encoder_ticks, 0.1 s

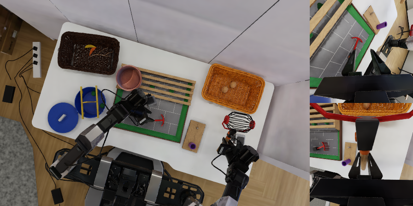R joints -18 103 -70 30 20 -17, 360 -396 183, 53 19 -83, 10 -98 -16, 19. L joints -31 143 -131 56 -36 4, 372 -25 152, -5 -65 -76, -69 -52 50, 45. Camera 395 -37 1415, 3 1 -100, 27 -96 0
1844,3220,1251,2388,2280,1858,19,1690,3676,561,2682,1641,2096,45

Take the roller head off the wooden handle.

1896,3155,1406,2130,2336,2030,0,1738,3660,572,2607,1531,1905,46
